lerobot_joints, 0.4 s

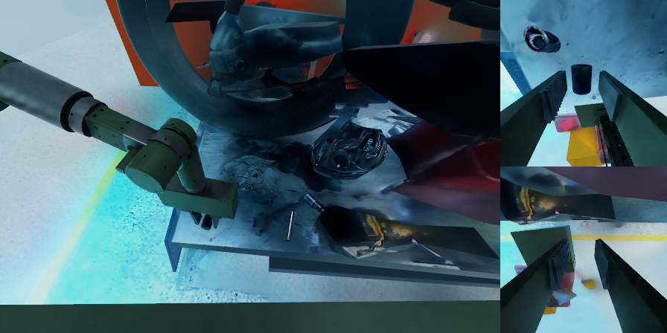R joints 73 36 -45 -130 131 84 63, 263 -410 223, 0 0 -100, -10 -99 0, 31. L joints -12 83 14 -119 -95 73 -96, 391 98 27, 0 -1 -100, -22 -97 1, 39. Torso joints 427. Base. Head 0 52. Camera 141 -2 555, 61 -1 -79, -1 -100 0
{"right_j1.pos": 73.4, "right_j2.pos": 36.1, "right_j3.pos": -45.2, "right_j4.pos": -130.0, "right_j5.pos": 130.9, "right_j6.pos": 84.0, "right_j7.pos": 63.1, "right_grip.pos": 36, "left_j1.pos": -12.5, "left_j2.pos": 83.0, "left_j3.pos": 14.0, "left_j4.pos": -118.6, "left_j5.pos": -95.2, "left_j6.pos": 72.9, "left_j7.pos": -96.4, "left_grip.pos": 45, "t1.pos": 427.1, "forward.pos": 0.0, "left.pos": 0.0, "turn_left.pos": 0.0, "pan.pos": 0.0, "tilt.pos": 52.0}

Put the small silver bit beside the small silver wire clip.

{"right_j1.pos": 73.4, "right_j2.pos": 36.1, "right_j3.pos": -45.2, "right_j4.pos": -130.0, "right_j5.pos": 130.9, "right_j6.pos": 84.0, "right_j7.pos": 63.1, "right_grip.pos": 35, "left_j1.pos": -15.9, "left_j2.pos": 82.7, "left_j3.pos": 10.4, "left_j4.pos": -118.2, "left_j5.pos": -100.3, "left_j6.pos": 75.2, "left_j7.pos": -95.1, "left_grip.pos": 46, "t1.pos": 427.1, "forward.pos": 0.0, "left.pos": 0.0, "turn_left.pos": 0.0, "pan.pos": 0.0, "tilt.pos": 51.9}
